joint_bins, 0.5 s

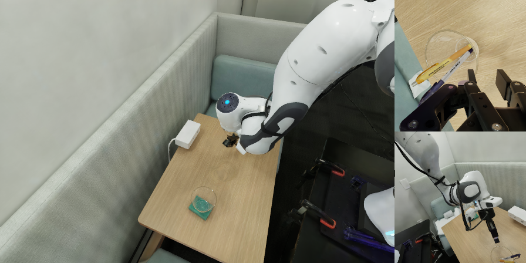R joints 24 46 -25 -121 -18 157 37, 509 -89 106, -11 -42 -90, 26 86 -44, 32. Camera 392 491 801, 32 -57 -76, -84 -54 5

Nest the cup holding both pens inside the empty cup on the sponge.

127 128 129 128 125 127 131 94
